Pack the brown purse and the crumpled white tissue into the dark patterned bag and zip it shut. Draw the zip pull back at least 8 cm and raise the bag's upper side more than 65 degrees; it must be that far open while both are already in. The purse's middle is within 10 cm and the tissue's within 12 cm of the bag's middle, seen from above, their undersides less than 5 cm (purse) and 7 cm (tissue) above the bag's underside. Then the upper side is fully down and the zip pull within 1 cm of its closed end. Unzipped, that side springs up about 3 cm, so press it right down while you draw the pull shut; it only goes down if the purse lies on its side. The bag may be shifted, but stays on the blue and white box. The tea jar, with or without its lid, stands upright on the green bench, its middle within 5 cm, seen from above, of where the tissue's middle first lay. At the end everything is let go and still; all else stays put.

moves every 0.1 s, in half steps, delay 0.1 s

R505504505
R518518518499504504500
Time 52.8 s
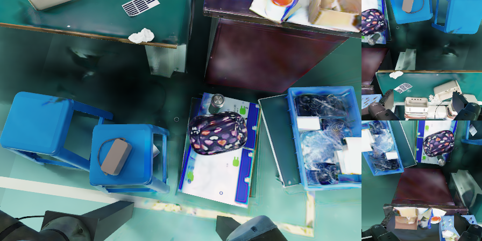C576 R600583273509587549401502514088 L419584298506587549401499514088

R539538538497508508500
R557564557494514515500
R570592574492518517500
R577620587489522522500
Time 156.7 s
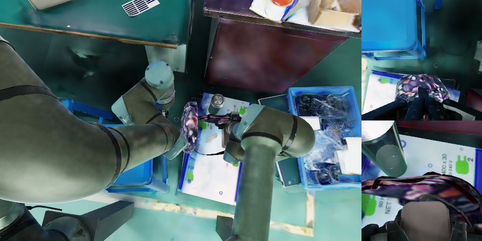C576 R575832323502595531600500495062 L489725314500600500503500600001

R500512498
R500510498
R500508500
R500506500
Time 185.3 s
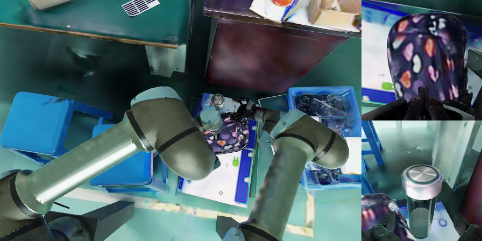C576 R570817348425553540547500588087 L553797307526596500502500600001

R496504497
R498504496
R496504497
R496504497
R498502496
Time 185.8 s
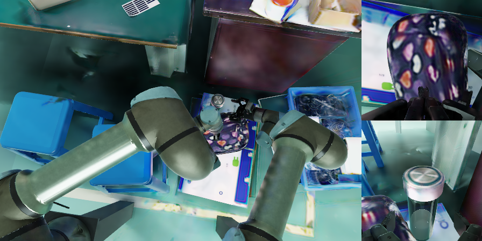C576 R570817347425552540547500588087 L553797307526596500502500600001

hold
hold
hold
hold
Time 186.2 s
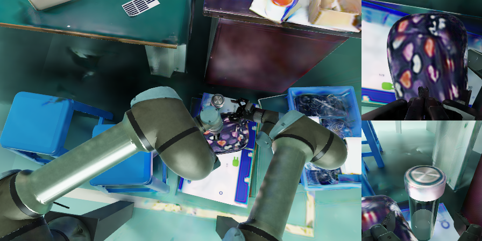C576 R570818347425552540547500588087 L553797307526596500502500600001

R491504507
R481510512498500498500
R474512515
R473512511
R483508508
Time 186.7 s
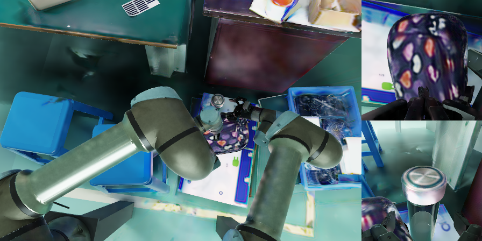C576 R566819349425553539547500588087 L553797307526596500502500600001

R483508508
R483506508
R479506509
R483506506
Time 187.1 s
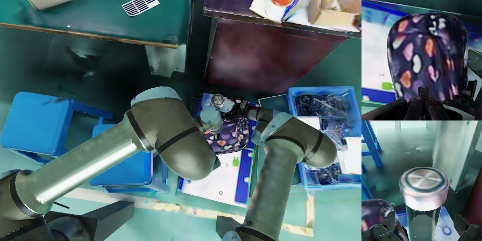C576 R564820351425553539547500588087 L553797307526596500502500600001

R485506506
R485506506
R485504506
R487504506
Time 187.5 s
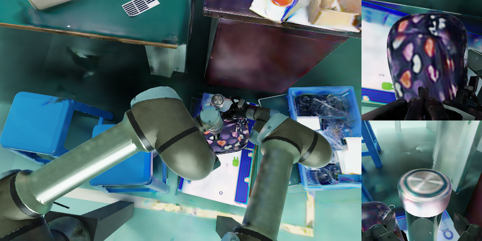C576 R561821352425553539547500588087 L553797307526596500502500600001

R487504506
R489504505
R488504503
R490504503
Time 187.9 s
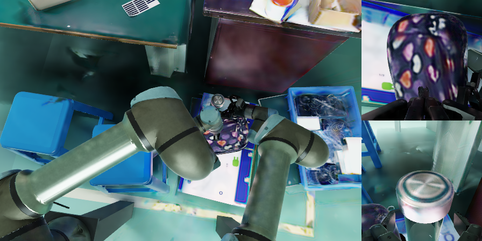C576 R559821353425553539547500588087 L553797307526596500502500600001

R492504503
R494502503
R494502501
R492502501
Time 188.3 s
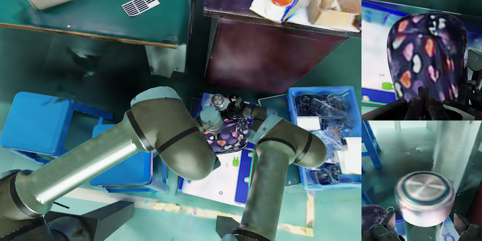C576 R558822354425553539547500588087 L553797307526596500502500600001

R492502501
R492502503
R494502503
R494504503
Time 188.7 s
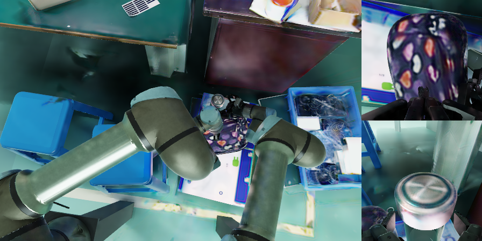C576 R557822354425553539547500588087 L553797307526596500502500600001

R494504501
R492502501
R492502501
R494502501
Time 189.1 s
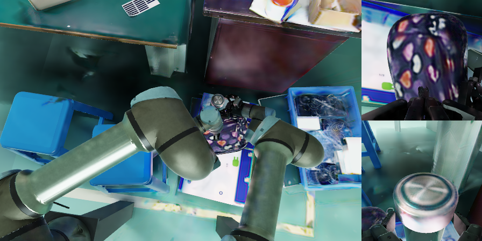C576 R556822355425553539547501588087 L553797307526596500502500600001

R494502503
R496502500
R496502500
hold
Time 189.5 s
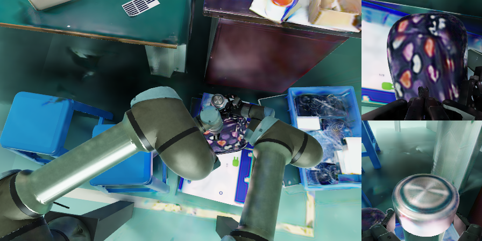C576 R556823355425553539547501588087 L553797307526596500502500600001

hold
hold
R498500500500500500460
R498500500500500500460 L500500502
R500500500500500500460 L500500500
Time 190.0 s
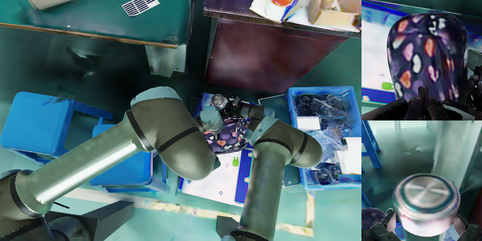C576 R555823355425553539547501588071 L553797307526596500502500600001

R500500500500498500460
R500500500500500500460
R500500500500500500460 L502500500
R500480502500500500460 L490488499
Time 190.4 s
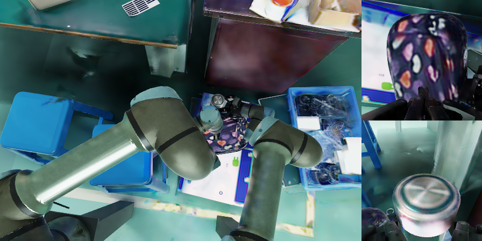C576 R555823355425553539546500589066 L553797307526596500502500600001

R500458502 L477478497
R501420508 L457458495500496500500
R504396514 L447448496
R491376507 L435434496500492498500
